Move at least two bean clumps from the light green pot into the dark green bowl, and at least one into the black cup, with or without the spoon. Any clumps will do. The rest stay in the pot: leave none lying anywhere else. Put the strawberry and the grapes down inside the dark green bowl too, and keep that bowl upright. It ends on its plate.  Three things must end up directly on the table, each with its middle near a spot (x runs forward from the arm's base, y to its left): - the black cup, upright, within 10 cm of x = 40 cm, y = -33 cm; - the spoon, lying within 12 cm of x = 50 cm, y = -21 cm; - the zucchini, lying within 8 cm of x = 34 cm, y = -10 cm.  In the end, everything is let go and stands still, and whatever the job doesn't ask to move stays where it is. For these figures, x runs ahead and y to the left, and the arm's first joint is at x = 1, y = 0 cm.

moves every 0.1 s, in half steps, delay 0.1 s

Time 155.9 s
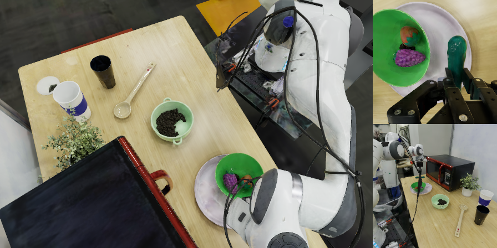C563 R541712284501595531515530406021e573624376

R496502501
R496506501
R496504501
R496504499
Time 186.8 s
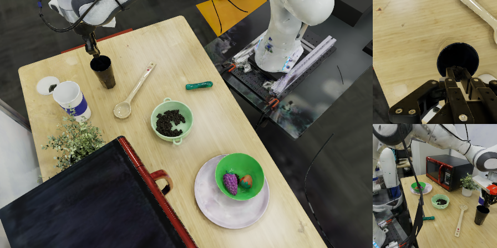C563 R420695421500600500522500403017e536600426

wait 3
R504518496
R510538490
R510556487
R508566489
R507562493
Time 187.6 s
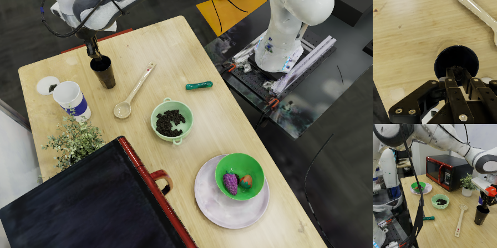C563 R421700420502600500523500403017e535601426

R504554496
R504534499
R501524499
R501520499
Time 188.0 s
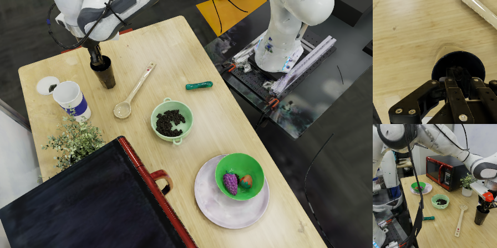C563 R421708419502600501522500402017e533603424

R501520499
R503522500
R503524500
R503526500
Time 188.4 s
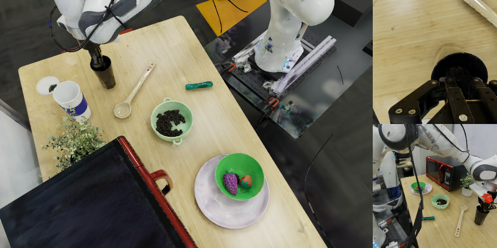C563 R421710419502600501522500402017e533604424

R503522500
R501514501
R501508501
R501504501
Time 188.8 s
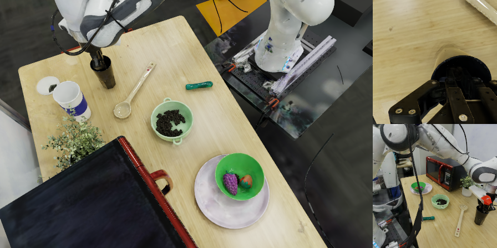C563 R421713419502600501522500402017e532605423

hold
hold
R504502501
R506500500
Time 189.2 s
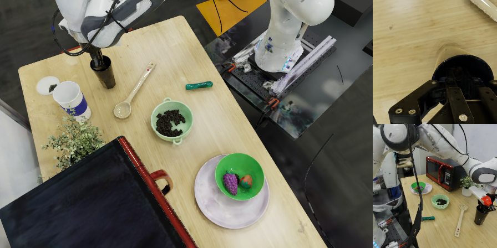C563 R421713419501600501522501402017e532605423

R507496499
R506494497
R506492497
R504494499
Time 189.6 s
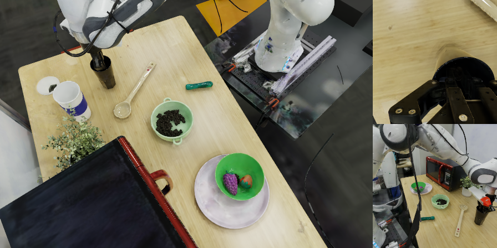C563 R421714419500600500522500402017e533604424

hold
hold
hold
hold
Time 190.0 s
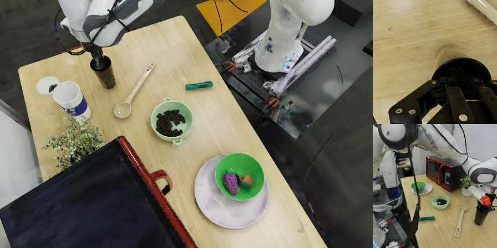C563 R422713419500600500522500402017e533604424

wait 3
R497502500501500501514
R497502500501500501513
R499502501501500501513
R499502501503500500505
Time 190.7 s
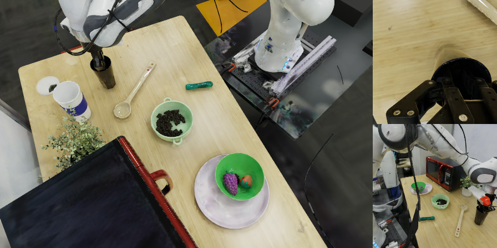C563 R421713419500600500522500402030e533604424

hold
hold
hold
hold
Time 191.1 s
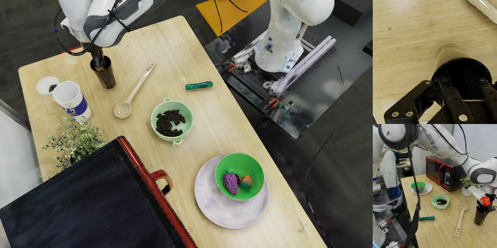C563 R422713419500600500522500403030e533604424

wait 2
R499500504
R499480504
R499460504
R499426501
R503398500
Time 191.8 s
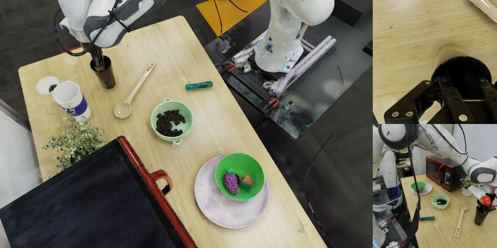C563 R421711419499600501523501403030e534603424

R507410499
R510436498
R511468500499504496500
R511488503499504496500
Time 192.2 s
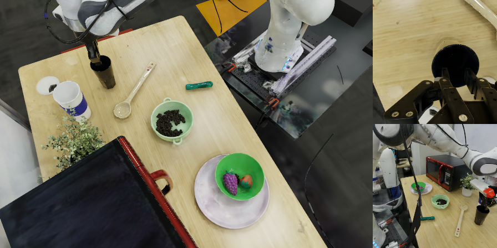C563 R420701419498600501524501403030e536600425

R510494501501504496500
R507494501
R504492501
R500492500
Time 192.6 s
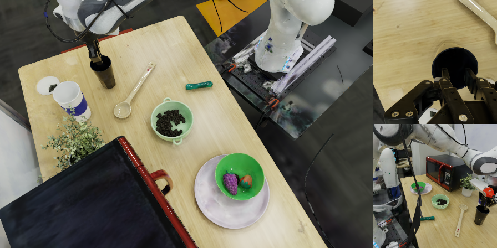C563 R421700419500600501522501402030e537600425

R500492500
R499494499
hold
hold
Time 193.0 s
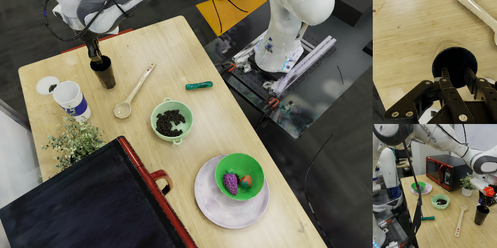C563 R421699419500600501522501402030e537600425

hold
hold
R500502500500500500540
R501502501500500500540
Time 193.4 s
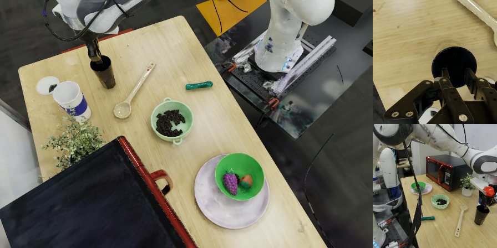C563 R421699419500600501522501402032e537600425

R501502501500500500540
R500502500500500500540
R500502500500500500537
R500502500500500500527
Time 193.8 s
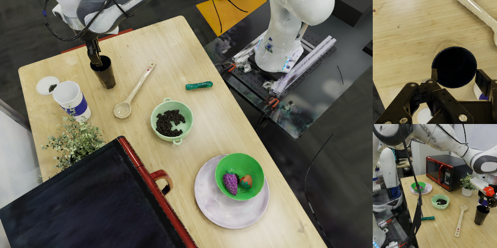C563 R421699419500600501522501402065e537600425

R500502500500500500518
R500502500500500500509
hold
hold
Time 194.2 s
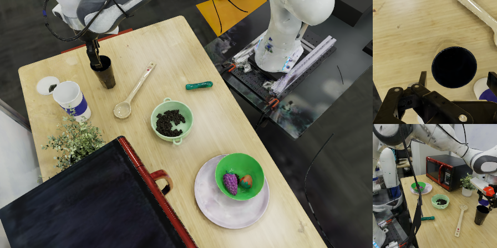C563 R421700419500600501522501402088e536600425

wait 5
R500518500
R501536499
R501552499
R496558496
R491554494
R489546492
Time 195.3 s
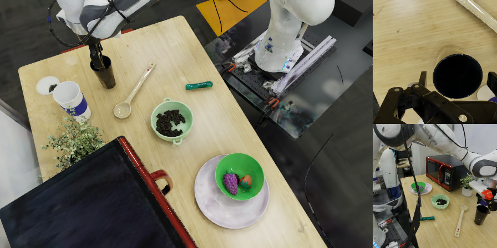C563 R423705420502600503522502402088e536601425

R490530490496500504500
R489524489493500504500
R489520489493500504500
R489522489493500504500
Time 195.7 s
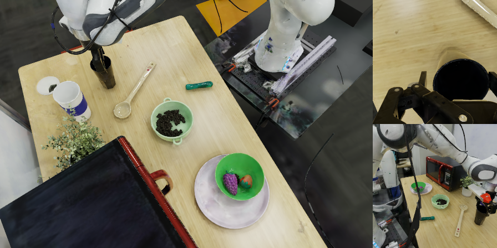C563 R423710420502600504522504403088e534603423

R489524489493500504500
R489528489493502504500
R489526489490502504500
R489520489490502504500
